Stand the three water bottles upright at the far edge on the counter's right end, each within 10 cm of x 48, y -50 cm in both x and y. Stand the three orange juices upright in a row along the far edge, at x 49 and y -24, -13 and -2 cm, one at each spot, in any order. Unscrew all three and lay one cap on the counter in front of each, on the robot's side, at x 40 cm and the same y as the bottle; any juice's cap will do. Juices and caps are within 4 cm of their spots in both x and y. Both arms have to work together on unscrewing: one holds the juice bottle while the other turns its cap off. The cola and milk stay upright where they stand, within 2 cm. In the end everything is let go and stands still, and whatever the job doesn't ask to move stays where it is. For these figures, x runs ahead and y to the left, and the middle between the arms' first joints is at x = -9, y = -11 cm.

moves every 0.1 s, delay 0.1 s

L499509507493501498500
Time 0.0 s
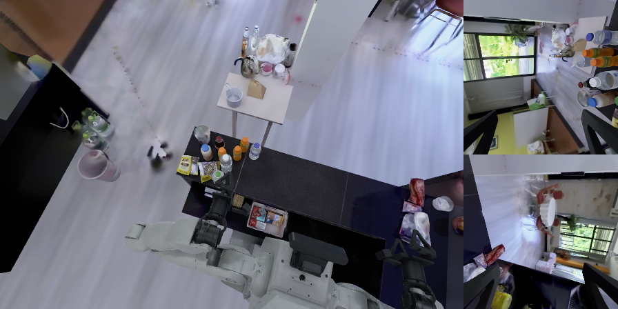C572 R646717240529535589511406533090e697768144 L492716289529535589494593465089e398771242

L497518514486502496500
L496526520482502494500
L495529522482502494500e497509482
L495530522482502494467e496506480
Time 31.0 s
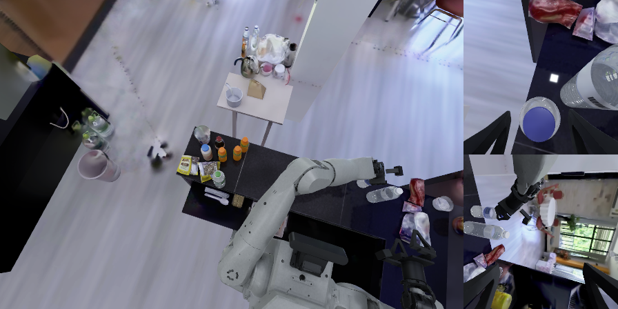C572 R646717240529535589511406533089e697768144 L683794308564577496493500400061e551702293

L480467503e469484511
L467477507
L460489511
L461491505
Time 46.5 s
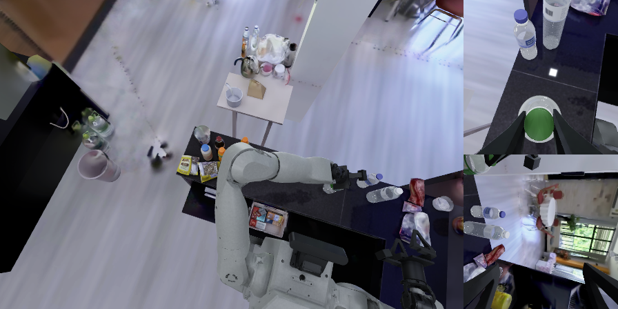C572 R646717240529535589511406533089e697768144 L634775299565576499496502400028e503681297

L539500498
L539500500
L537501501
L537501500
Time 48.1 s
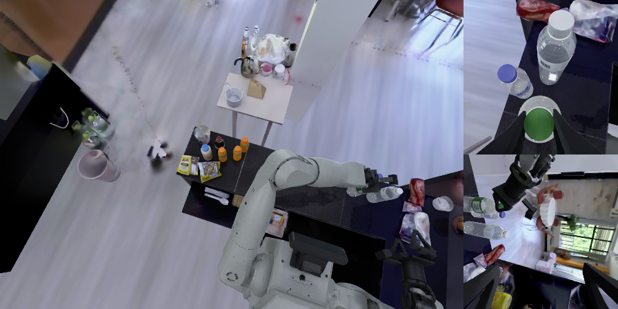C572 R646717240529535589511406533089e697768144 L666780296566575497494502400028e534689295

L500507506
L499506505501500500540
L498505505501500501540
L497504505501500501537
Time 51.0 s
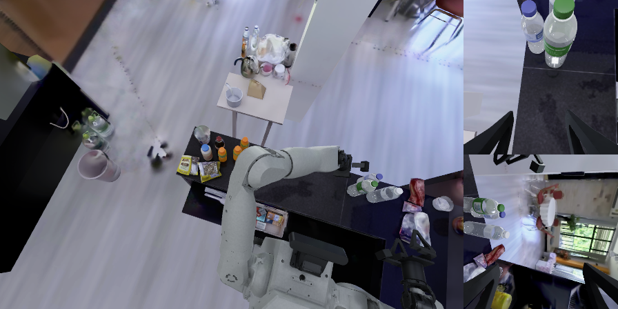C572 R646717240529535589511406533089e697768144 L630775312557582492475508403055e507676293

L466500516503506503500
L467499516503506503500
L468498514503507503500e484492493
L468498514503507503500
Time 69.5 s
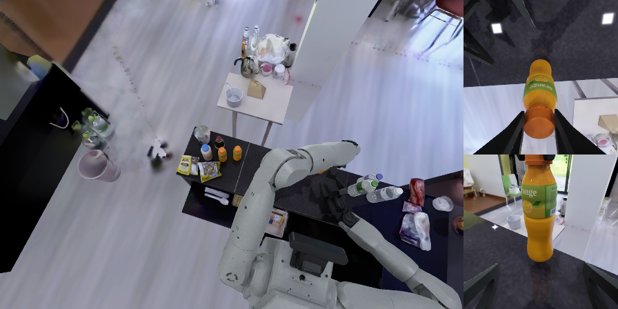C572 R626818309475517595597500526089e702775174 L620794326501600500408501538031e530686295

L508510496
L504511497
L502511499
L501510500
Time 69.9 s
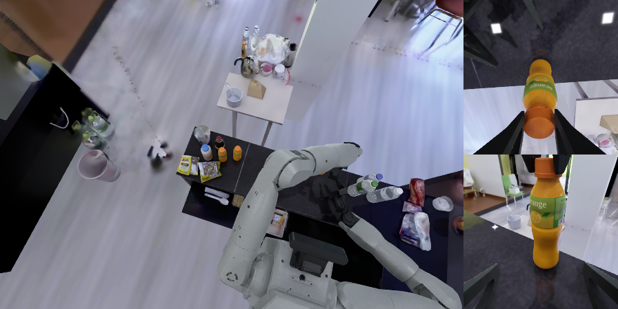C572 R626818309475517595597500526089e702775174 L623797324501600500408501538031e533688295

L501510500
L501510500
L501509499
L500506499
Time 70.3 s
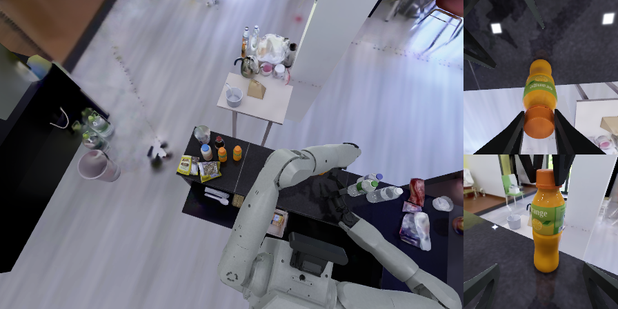C572 R626818309475517595597500526089e702775174 L623799325501600500408501538031e533690295

L499504499e505499497
L499504499e505499497
L500505498
L500504499
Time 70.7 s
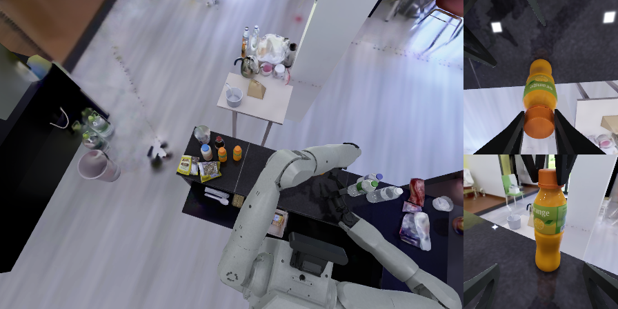C572 R626818309475517595597500526089e702775175 L623799325501600500408501538031e534689295

L500503499
L500502500
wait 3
R499503510
R498506520
R496508529
R492507531
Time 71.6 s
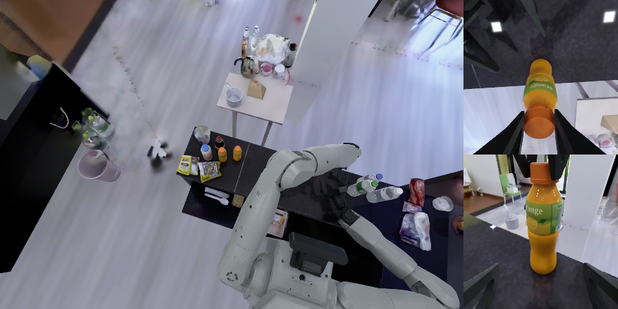C572 R627820315476517596597500524089e701778179 L624799325501600501408501538031e534689295

R492506531
R494507529
R495504517
R495503513
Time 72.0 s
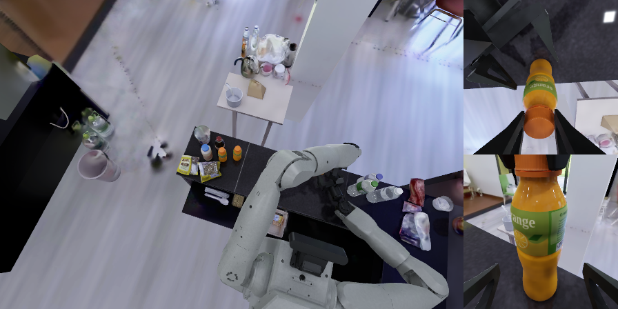C572 R625823325476517596597500524089e699783187 L624799325501600501408501538031e534689295

R496503513
R497502510500499500460
R496500505500499500460
R497499501500500500460
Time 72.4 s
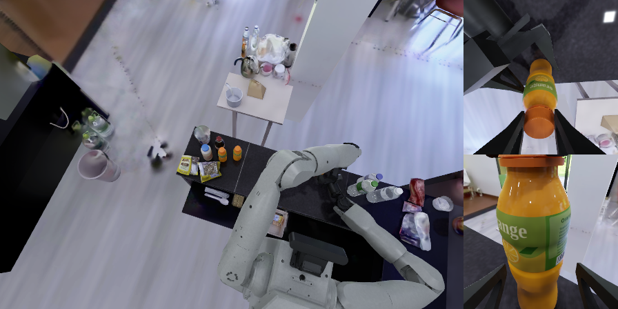C572 R625824328475517595597500525054e698785190 L624799325501600501408501538031e534689295

R498500500499500500460
R499499500500500500460
R500500500500500500460
R500500500500500500460
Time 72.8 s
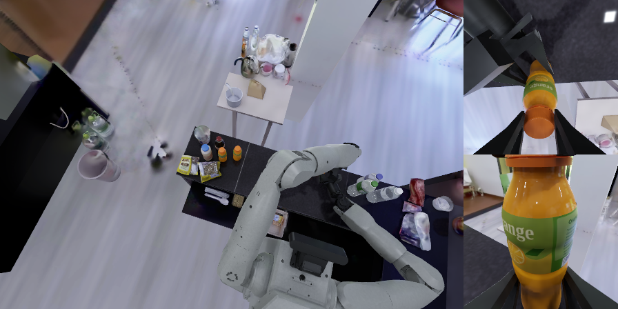C572 R624824328475517595597500525043e698785190 L624799325502600501408501538031e535689294

hold
L499500499500477501490
L499499499500454501490
L500499500500443500490
L499499500500442501490
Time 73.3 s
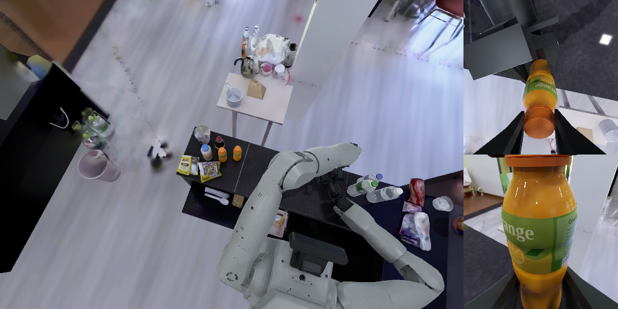C572 R624824328475517595597500525043e698785191 L624799325502600501401502490031e536688293

L498498500500440501490
L497498500500438501490e493505507
L496498500500435501490e490508510
L496498499498431501490e488509512
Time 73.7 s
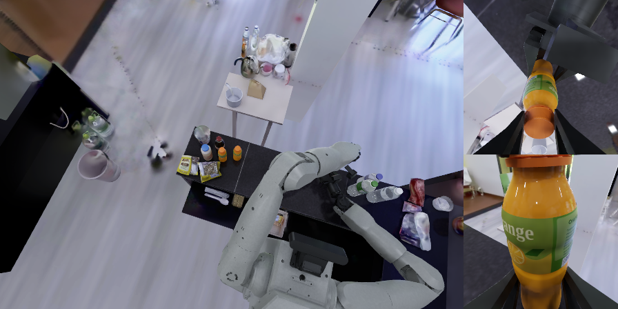C572 R624824328475517595597500526043e698785191 L625799326502600503430504429031e535688294

L495498499498426500490e486511513
L494499499498424501490
L492496498497445503490e506490491
L491493497497463504490e512484483
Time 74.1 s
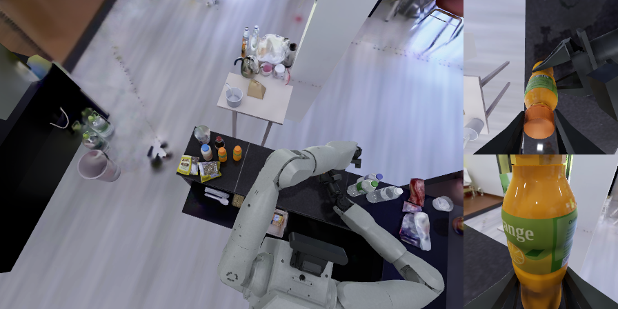C572 R624824328475517595597501525043e698785191 L626797326506600502488503401031e534688294

L492490496498478505490e515480478
L494488497500491504490e515480477
R503499502 L499486499
R505499502 L501486499
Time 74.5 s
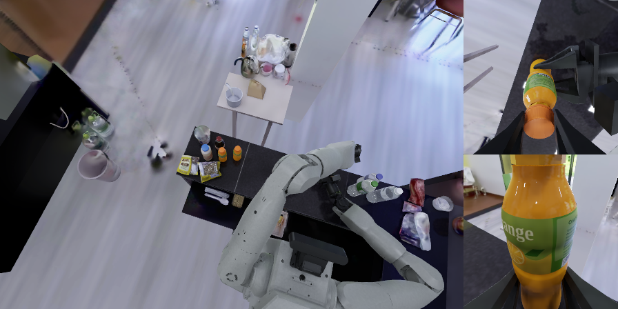C572 R622824327473517595596501527043e698785191 L623797326501600502507502400031e539684289

R504499502 L500486499e508486484
R503499502 L500489499e510486482
R503499502 L501492500
L504494498
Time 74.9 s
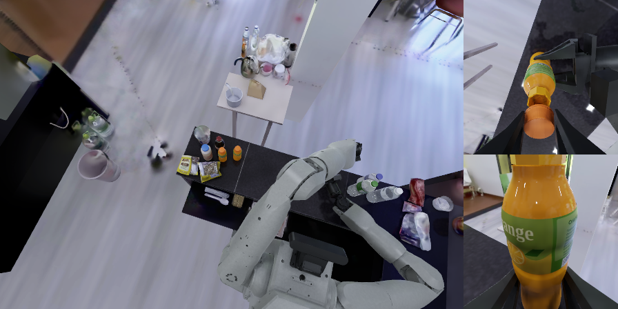C572 R625824329476517596597500524043e698785191 L622794326500600501508501400031e541680285

R494500498 L503496499
R494500498 L503494501
R495501498 L503495501
R496500498 L502497500
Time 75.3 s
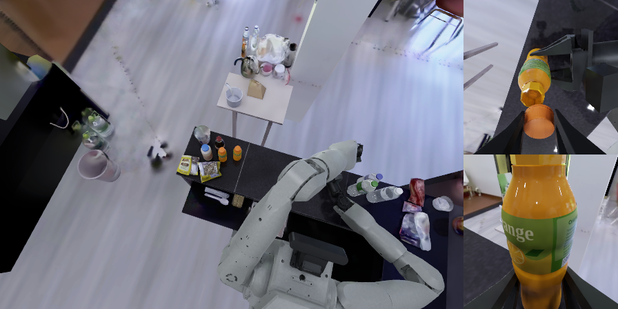C572 R625824329476517596597500524043e698785191 L622794325500600500508500400031e541680284

R497500499 L501498501
R498500499
hold
hold
R500500500500500500530
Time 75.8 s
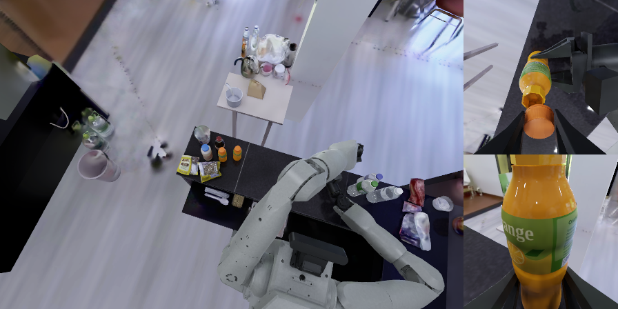C572 R625824328476518595597500525043e698785191 L623794325500600500508500400031e541680284

R500500500500500500530
R500501500500500500527
R501501500500500500508
hold
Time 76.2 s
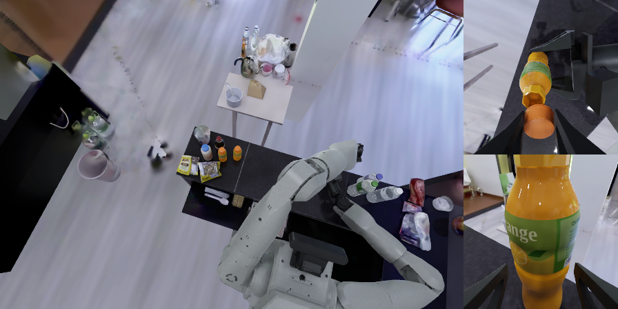C572 R624824328475517595597500525071e698785190 L623794325500600500508500400031e541680284

hold
hold
R503497490
R505494480
R509492471 L498500492500508500490
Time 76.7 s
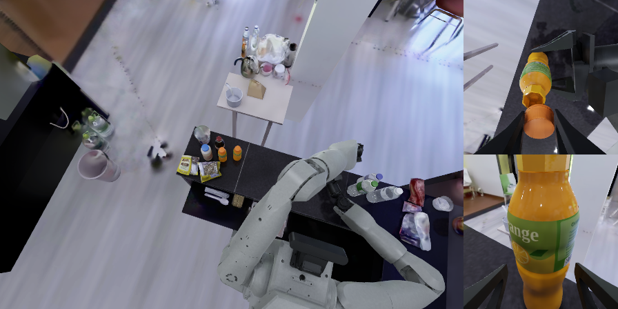C572 R624822325475516595597501526072e699783187 L623794325500600500508500400031e541680284

R512494467 L495500485500516500490
R511494465 L493499478500519500490e495488492
R511493465 L493498477500519500490
R511493466 L492497477500519501490
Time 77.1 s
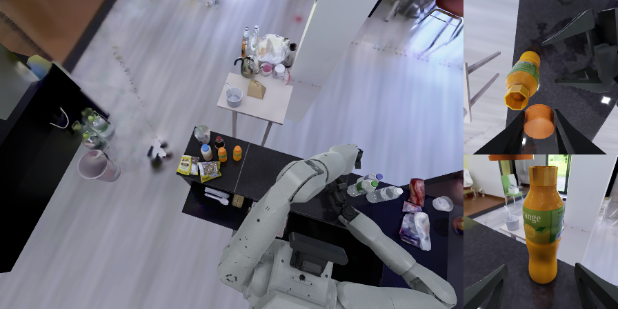C572 R628818313475516595597500526072e701776176 L621794318501600501483501401031e539677282

R511493466 L492498476500519500490
R511494466 L492502477500519500490e484497506
R510493466499498500500 L491505477500520500490e482502512
R510493466499497499500 L492512480499519500490
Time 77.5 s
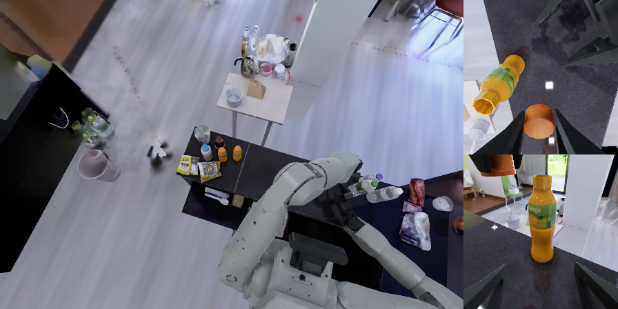C572 R631815300473516595596501527072e703767164 L620793309502600502455502411031e536674281

R512492466500497499500 L490519484499518501490
R512492466500496499500 L493524486499519501490e497514514
R512493466499497500500 L496526489499520501490e499518518
R512493467499497500500 L498529493498519500490
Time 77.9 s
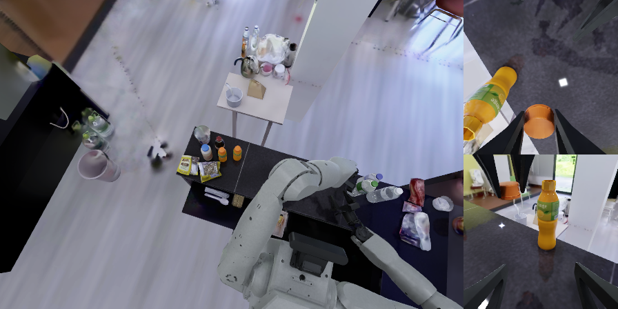C572 R634811287468516593595500533072e702756152 L618800304502600502432503426031e534677285

R510493468499497500500 L496529498499518501490
R510495473499497499500 L498528498500519501490
R509496477499497499500 L500528496500520501490e508518511
R506498488 L500528495499520501490e507520512
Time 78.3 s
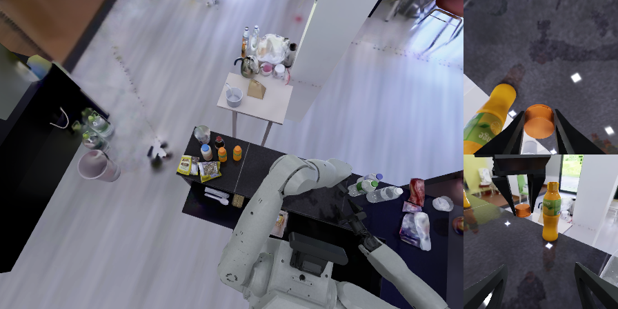C572 R638809277463517591593500538072e699747143 L617810305502600502415502447031e536683289

R502500495 L500529496499519501490
L499528498499519501490
L499527498500519501490
L501528496500518500490
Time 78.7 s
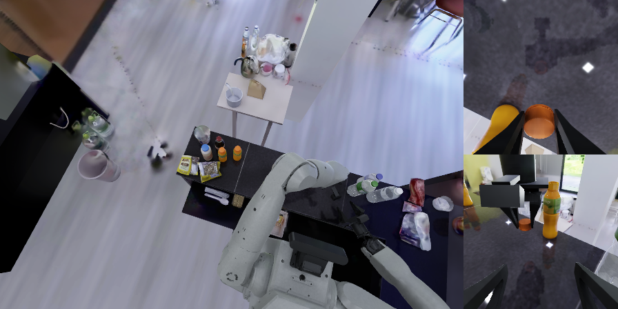C572 R638809275463517591592499538072e698745140 L616820304501600500404501472031e539689293

L500528497500516501490e508519508
L500519497499510501490e504515507
L500517497499504500490
L500515498
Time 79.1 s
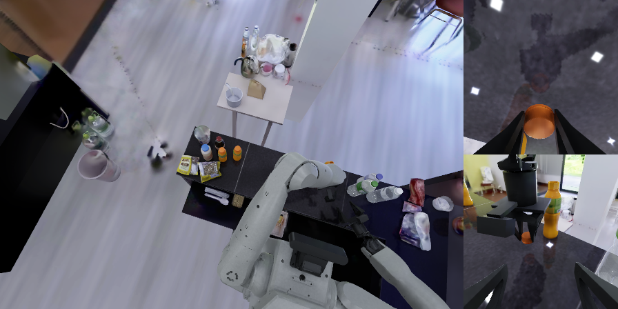C572 R638809275463517591592500538072e698745140 L616829303501600500401501487031e542695295

L500514500
L500512499
L499512498
L499510499
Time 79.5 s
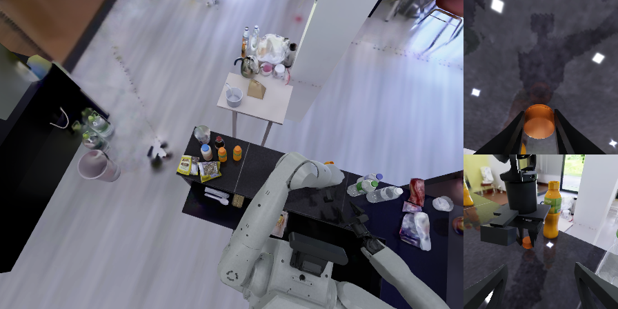C572 R638809275463517591592500538072e698745140 L616832303501600500401501487031e543697296

L500509499
L500510499
L500510499
L500507499500500501526
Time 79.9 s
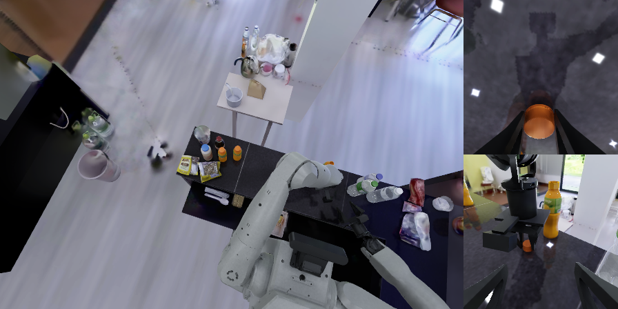C572 R638809275463517591592500538072e698745140 L616835304501600500401501487031e544699296

L500504499500500501526
L500501499500500500523
L500501499500500500506
hold
